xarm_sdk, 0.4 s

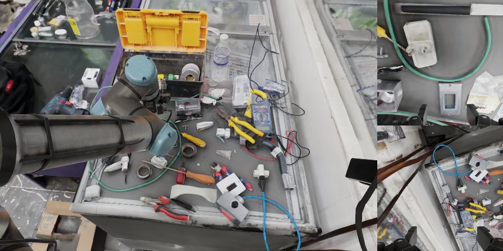R 378 -223 427, 48 1 -88, -1 100 1, 88. L 604 341 73, 33 22 -92, -54 84 0, 60. Camera 145 -6 768, 51 22 -83, 40 -92 0
right.set_servo_cartesian([378.3, -222.8, 427.2, 179.7, 28.7, -179.5])
right.set_gripper_position(850)
left.set_servo_cartesian([603.8, 341.1, 73.4, 179.7, 23.1, -147.2])
left.set_gripper_position(583)

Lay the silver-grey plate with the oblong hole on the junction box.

right.set_servo_cartesian([378.3, -222.9, 427.2, 179.7, 28.7, -179.5])
left.set_servo_cartesian([594.7, 349.9, 73.1, 179.4, 24.9, -146.8])
left.set_gripper_position(579)
